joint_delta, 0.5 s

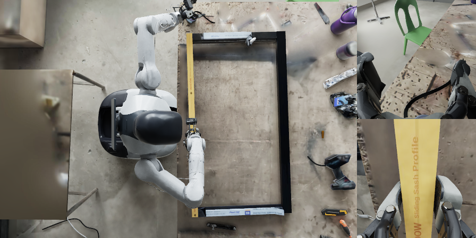R joints -150 61 135 -124 -1 -4 38, 250 -52 48, -7 30 -95, 100 3 -6, 42. L joints 23 3 38 -77 -22 -7 63, 307 751 130, 90 43 -3, 43 -90 -1, 100. Camera 202 8 1964, -2 1 -100, 100 0 -2

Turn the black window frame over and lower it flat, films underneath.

R617470591588752304656458 L500500500500500500500501
